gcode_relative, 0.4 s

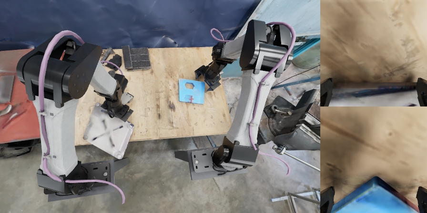R 382 -330 20, -7 10 -99, -86 -52 1, 90. L 257 144 20, -10 8 -99, -62 -78 0, 90. Camera 59 -3 750, 28 -9 -96, -12 -99 6

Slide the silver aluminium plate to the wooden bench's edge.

T1 G91 G1 X-1.3 Y14.0 Z1.6 A-0.4 B-1.4 C-0.5 S89.6
T2 G91 G1 X11.0 Y-9.3 Z18.3 A-0.3 B-0.1 C0.1 S89.6
